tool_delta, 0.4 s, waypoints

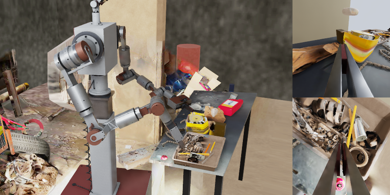R 195 835 1530, 48 87 7, 22 -4 -98, 3. L 303 811 1971, 62 21 -76, -78 0 -63, 0. Base. Camera 908, 0 34 94, 100 0 0

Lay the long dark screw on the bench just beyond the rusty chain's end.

R456436477509498491498 L500500500500500500500 B500500500
